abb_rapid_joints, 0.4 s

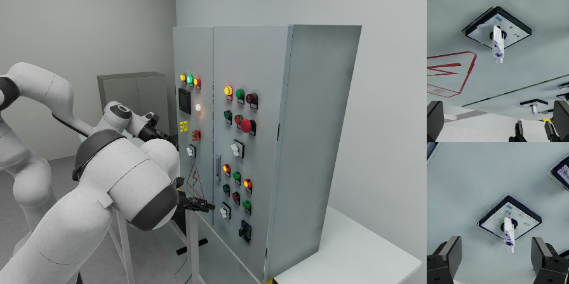R joints 134 -40 -98 -142 -123 98 43, 551 -60 193, 86 -33 -39, 0 -77 64, 56. L joints -3 -22 7 -147 -76 144 1, 523 204 344, 62 -56 -56, 0 -71 71, 85. Camera 106 -818 835, 48 79 -38, 85 -52 0
T_ROB_R: MoveAbsJ [134.3,-39.6,-98.4,-142.0,-123.3,97.5,42.9], vmax, fine, tool0;
T_ROB_R: g_MoveTo 55.8;
T_ROB_L: MoveAbsJ [-3.4,-22.2,6.7,-147.1,-76.4,144.3,1.5], vmax, fine, tool0;
T_ROB_L: g_MoveTo 85.0;

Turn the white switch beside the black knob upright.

T_ROB_R: MoveAbsJ [136.5,-39.8,-103.2,-138.8,-121.2,97.0,37.7], vmax, fine, tool0;
T_ROB_R: g_MoveTo 55.9;
